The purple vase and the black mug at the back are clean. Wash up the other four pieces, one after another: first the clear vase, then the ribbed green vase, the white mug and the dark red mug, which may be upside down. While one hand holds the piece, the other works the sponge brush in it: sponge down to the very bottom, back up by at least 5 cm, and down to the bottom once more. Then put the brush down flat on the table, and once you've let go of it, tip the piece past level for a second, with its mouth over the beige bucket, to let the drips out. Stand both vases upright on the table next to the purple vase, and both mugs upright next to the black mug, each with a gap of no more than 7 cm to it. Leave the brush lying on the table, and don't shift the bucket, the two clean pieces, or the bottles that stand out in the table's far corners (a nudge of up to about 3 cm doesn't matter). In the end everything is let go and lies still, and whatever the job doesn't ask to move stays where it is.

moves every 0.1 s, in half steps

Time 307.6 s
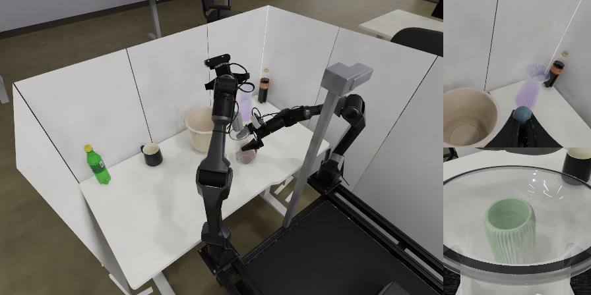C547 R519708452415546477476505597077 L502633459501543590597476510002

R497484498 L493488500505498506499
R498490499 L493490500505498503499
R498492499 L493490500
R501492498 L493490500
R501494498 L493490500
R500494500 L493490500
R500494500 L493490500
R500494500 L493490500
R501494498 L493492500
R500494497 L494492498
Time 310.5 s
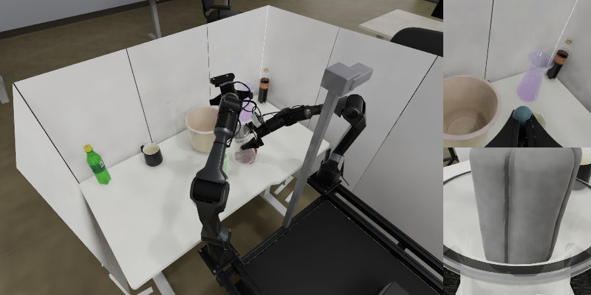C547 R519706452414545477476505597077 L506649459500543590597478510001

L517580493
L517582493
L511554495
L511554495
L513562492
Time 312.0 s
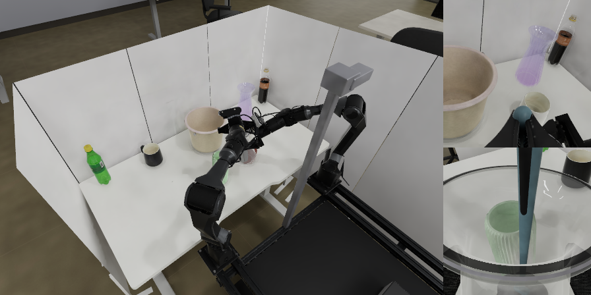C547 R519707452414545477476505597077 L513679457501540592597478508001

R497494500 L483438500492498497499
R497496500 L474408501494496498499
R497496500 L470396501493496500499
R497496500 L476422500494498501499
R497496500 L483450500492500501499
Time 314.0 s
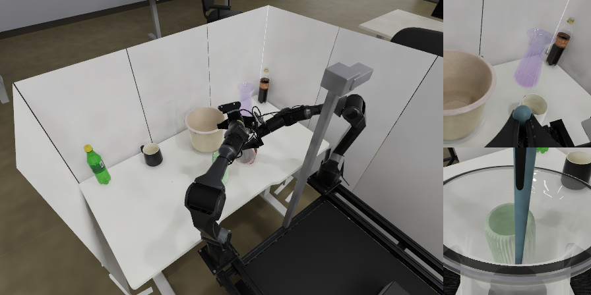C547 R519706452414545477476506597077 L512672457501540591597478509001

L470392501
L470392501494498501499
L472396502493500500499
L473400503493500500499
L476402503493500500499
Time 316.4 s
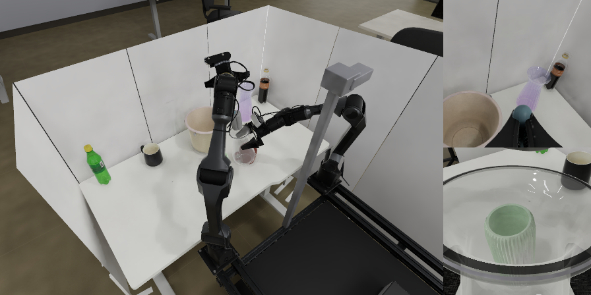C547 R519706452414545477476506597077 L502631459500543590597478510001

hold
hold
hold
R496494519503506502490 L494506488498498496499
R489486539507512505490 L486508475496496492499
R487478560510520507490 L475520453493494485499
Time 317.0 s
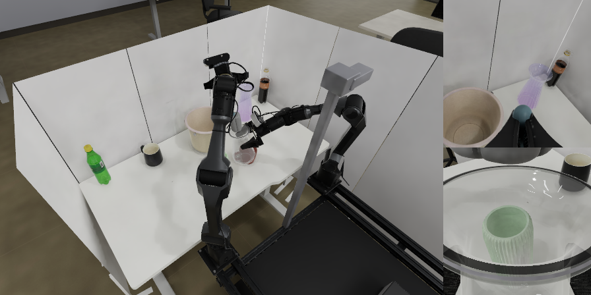C547 R518705453413544478478504597077 L501633458500545589597477512001

R484474577513524509490 L467526432491492479499
R485476580511526508490 L468526431492490477499
R488474585514528508490 L470534435491490474499
R489472591513530507490 L473550439489488475499
R492474597515532506490 L474558440487488474499
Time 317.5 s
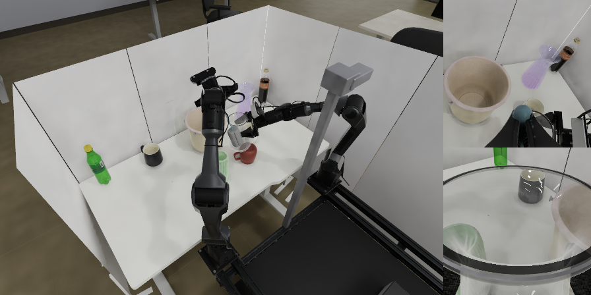C547 R516699468408540497494494600077 L494641444501553585591464521001

R494484574509524504490 L485538460492490480499
R498484575510524503490 L487540466491490481499
R501484582510526503490 L484552467488488482499
R503478593513530502490 L478568462485486480499
R503486576512524501490 L485548472490490483499
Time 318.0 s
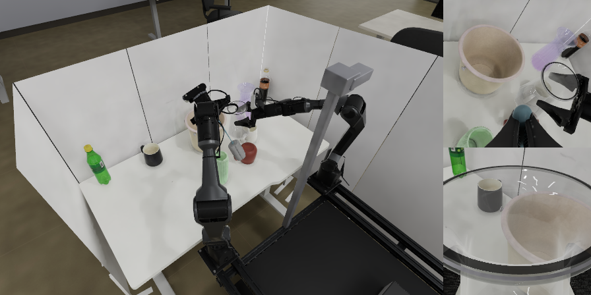C547 R515694482408536515511487599077 L489652436501561579584456533001

R508486575510524500490 L487550481490488483499
R512484580510526500490 L483558483487486484499
R515478592513530499490 L480572480484484481499
R513484575510524500490 L485552487488488486499
R518484574511524498490 L484552491488490486499
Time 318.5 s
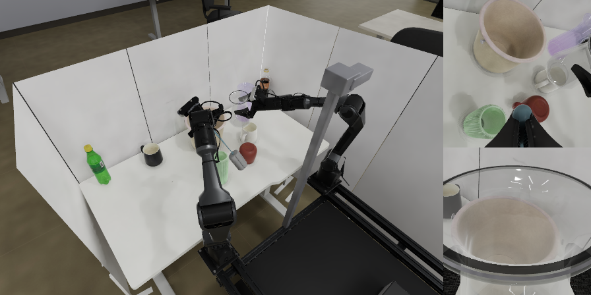C547 R517690495411533532527481594077 L486664433501569572576453544001

R520482578511526498490 L480560493486488485499
R527476590512530497490 L477576491481486482499
R521484571510524497490 L485556494487490488499
R526484570510524497490 L482558497485490487499
R531482574511526495490 L476568500482488487499
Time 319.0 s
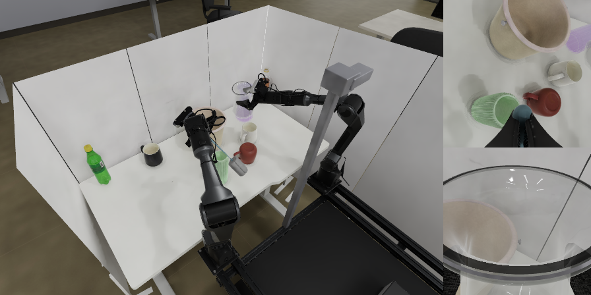C547 R521685508418531547542476588077 L481675431502576565567451555001

R538478584512530494490 L471584499477486484499
R531484566509524494490 L480566500482490487499
R534482566507524493490 L481564499484492488499
R539482569507526493490 L478570497482490487499
R547476578509530491490 L473582496479488485499
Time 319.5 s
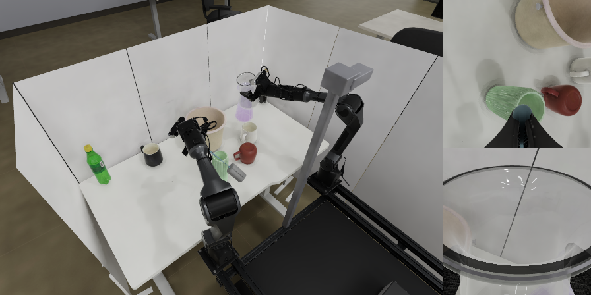C547 R528681521428530563556471578077 L476689430505584554558454567001

R537482561509522491490 L481564496484490488499
R543482560507522490490 L482564494483490486499
R546482563507524487490 L480570490482488484499
R557476572508528486490 L477582488478486482499
R544484556507522487490 L484562491485490487499
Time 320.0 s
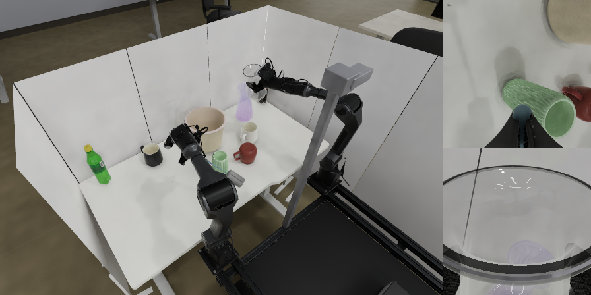C547 R537676533442531575567466566077 L471702429509590543548458577001

R547482551505522486490 L487564491485490487499
R550478553504522483490 L484572488483488486499
R559472559506526482490 L480586486478486482499
R556464552506522475490 L479592488477484481499
R547460544505518469490 L481592489477484481499
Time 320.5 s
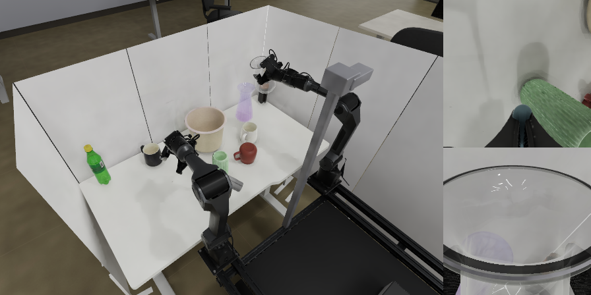C547 R546672542456535583573460555077 L468715427515593533538464585001

R539460535504514466490 L482590487478484482499
R510460517509502467490 L482590487478484482499
R484462501510492468490 L484590488478482479499
R465462490513486468490 L484592488478482479499
R467474488512488477490 L493564490483486486499
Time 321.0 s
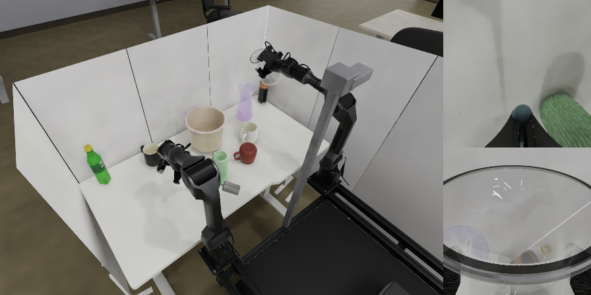C547 R546663543464540584564445554077 L463735425524595520524474594001

R460476484513486478490 L494564488485488487499
R452478481516482477490 L495572487483486486499
R441472475520478475490 L492586484478484482499
R456476483518484481490 L496566485483486486499
R451476480520484482490 L499562484485488487499
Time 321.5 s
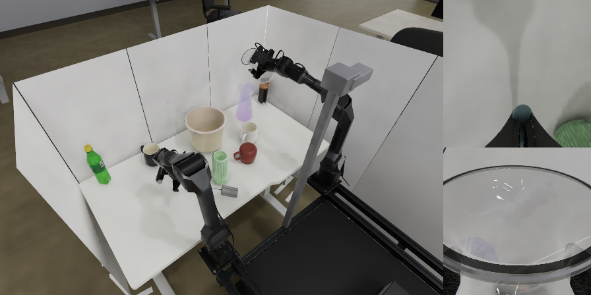C547 R537660538459540582552437557077 L460748424531594512515482597001

R444476475524482480490 L499564487487488488499
R438476470526480477490 L499568487487488488499
R431478466529478476490 L501558488489490492499
R431480463530478475490 L503544490493494495499
R440482467529480476490 L505532493497496498499
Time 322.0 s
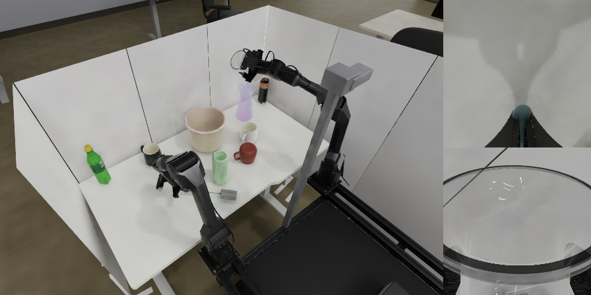C547 R523657529450535579535425556077 L459760423535593508509488599001

R437490467530482475490 L507522493
R434496465533482472490 L510516490
R450496477526486477490 L508512489
R452506481529488474490 L508510489497500498539
R451514482531488470490 L508510489497500498539
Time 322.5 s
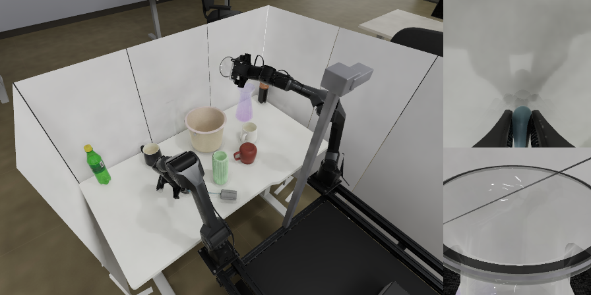C547 R511659522445533577518415549077 L459761423535593509507488599022

R450526484533490464490 L510508490497500498526
R449534486532490462490 L510508490495500497507
R456542493532494462490 L505494486
R460546501533496460490 L499482487
R467548508533498460490 L489454485
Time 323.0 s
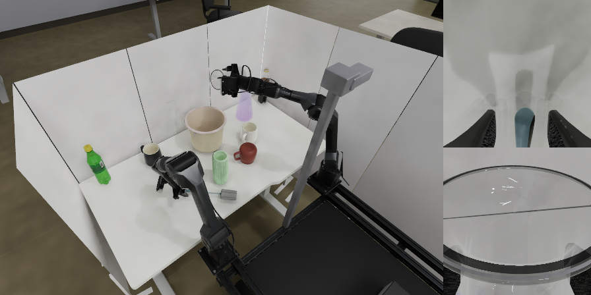C547 R501669518447533578495407536077 L459760423536593508507489599038

R470552511533498457490 L479430485
R482536512526498467490 L480436486
R481540513528498464490 L486450485
R478548517532498459490 L492460484
R485534514527500465490 L497472488
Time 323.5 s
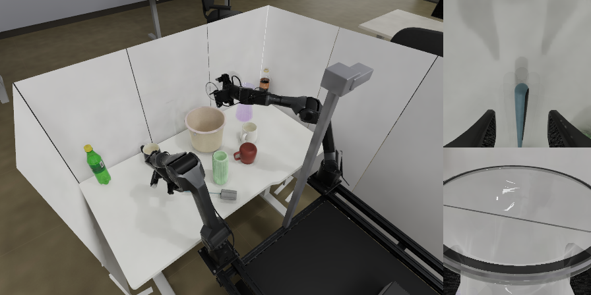C547 R496680519452535580475406525077 L455751422536593508507488599038

R482540514527498465490 L498482489
R481536513527498465490 L501490488
R484528513528496468490 L503492490
R483524510525496469490 L501494491
R485516507523496472490 L501494491
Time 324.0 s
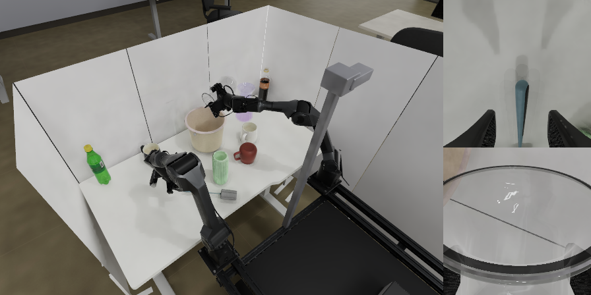C547 R491691519455536582457411516077 L454749422536593508507488599038

R487510508522496476490 L501494491
R490506507521496478490 L501494491
R493502507520498482490 L503494490
R496496509519500484490 L503494492
R497494508518498486490 L502496494
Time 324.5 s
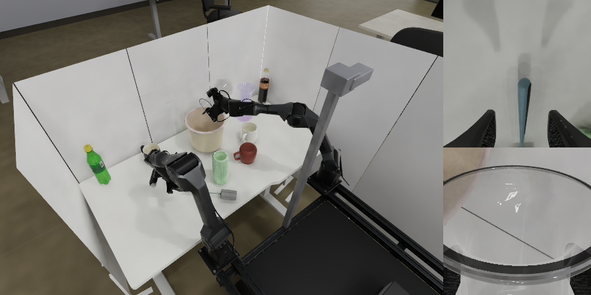C547 R487697518455537581448415509077 L454749421536593508507489599038

R495492507518498486490 L501498496
R495494507518498486490 L502500497
R497492508518498486490 L502500497
R500488507515500489490 L502500497
R504484508514500490490 L501500496
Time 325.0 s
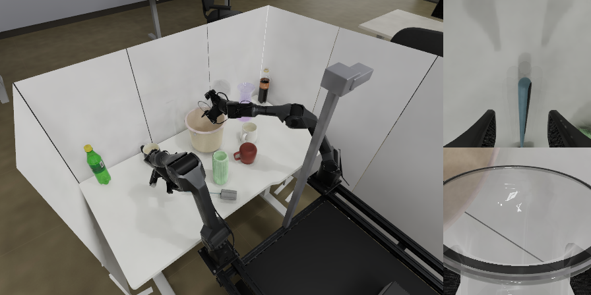C547 R485698518454537581444417506077 L454749421536593507507489599038

R506482509515502493490 L501500496
R506482509515502493490
R506482509512502494490
R506484509512502494490
R507484510512502494490
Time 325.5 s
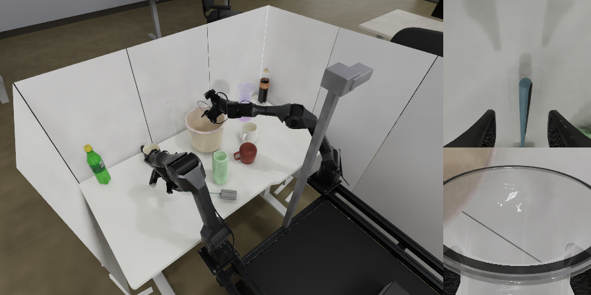C547 R485698518454536581444417505077 L454748421536593507507489599038

R507486510512502494490
R507486510512502494490
R507486510512502494490
R509486509512502494490
R509486509512502494490
R507488507509502494490
R507490507509502494490
R507490507509502494490
R507490507508502496490
R507490507509502494490
R507490507509502494490
R507490507508502496490
R507490507508502496490
R507490507509502494490
R507490507509502494490
R507490507508502496490
R507490507508502496490
R507490507509502494490
R507490507509502494490
R507490507508502496490
R513490507506504499490
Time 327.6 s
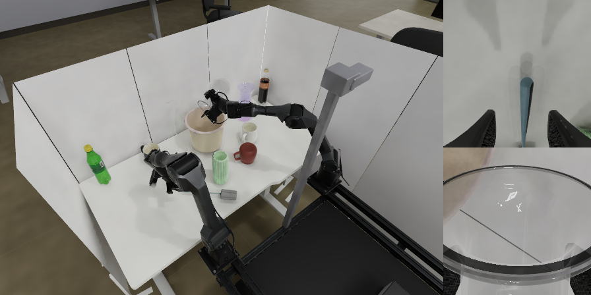C547 R485697518454535582444418504077 L454748420536593507507490599038

R515490506500504503490
R528488505491508513490
R541484505485510521490
R553480506477512528490
R557478509474512533490
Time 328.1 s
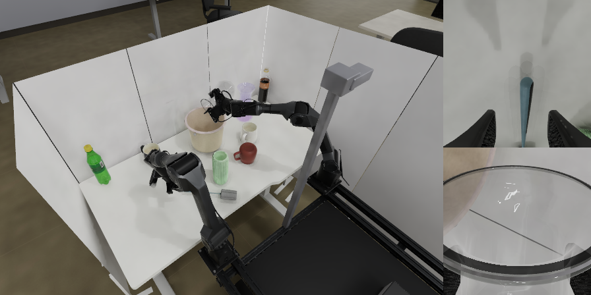C547 R490697517454539580455412517077 L454748420536593507507490599038

R562478513471512533490
R565480512471512533490
R568484512471512533490
R571486511471512533490
R572488512470512535490
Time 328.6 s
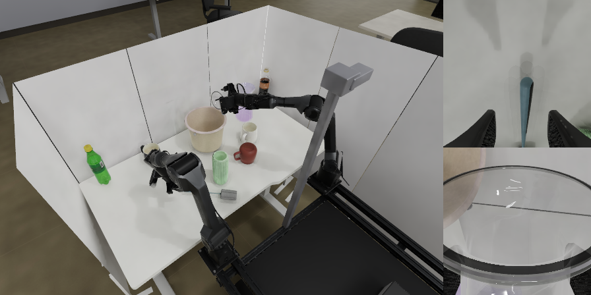C547 R503694518451546575480411541077 L454748420536593507507490599038

R574490513470512535490
R576492517470512535490
R578494519470512535490
R579500524473512535490
R579502527473512537490
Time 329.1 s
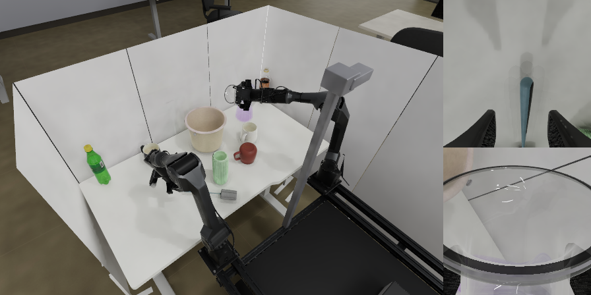C547 R520694521448549570508421561077 L454748420536593507507490599038

R577508533476514537490
R577510537477514535490
R556506528485510528490
R554508531487508525490
R557510538487510528490
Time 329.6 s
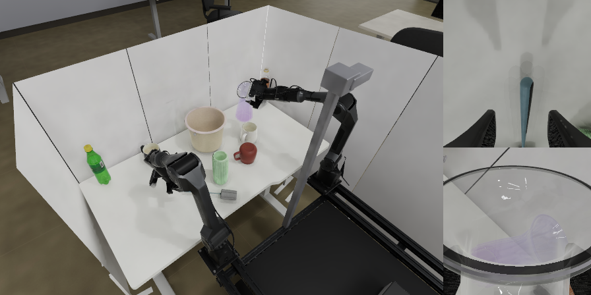C547 R534696528445548569530435569076 L454748420536593507507490599038

R555508537489510526490
R559510542490512527490
R559512545491512530490
R558512546490512532490
R556512549491512533490
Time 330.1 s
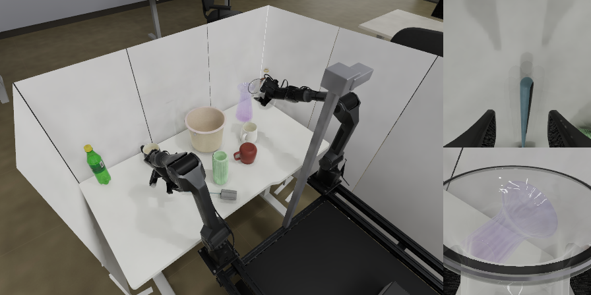C547 R548700538445544571549447570076 L454748420536593507507490599038

R556516552491514533490
R552520552492512531490
R548530556491514533490
R544534559489514536490
R537530551491512533490
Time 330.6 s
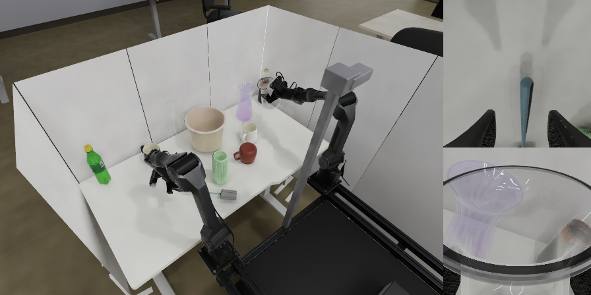C547 R558705548446539575564461566076 L454748420536593507507490599038

R529534553492512536490
R523538558490512537490
R516534553492512536490
R510538554493512534490
R504538557494512535490
